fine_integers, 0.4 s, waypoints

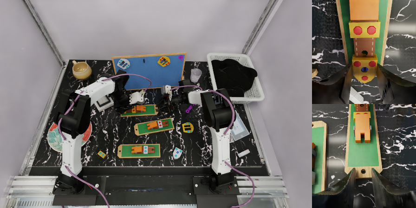R 402 -52 25, -7 96 -28, 100 7 0, 25. L 388 141 28, 2 -27 -96, -100 -6 0, 38. Camera -124 -21 889, 54 -2 -84, 0 -100 2
40229,-5157,2483,-13559,-14562,-10187,2465,38795,14088,2848,21439,-20167,2932,3782

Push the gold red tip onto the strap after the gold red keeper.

39928,-5418,1057,-14039,-14610,-9779,2433,38957,12566,2974,21430,-20157,3050,2626
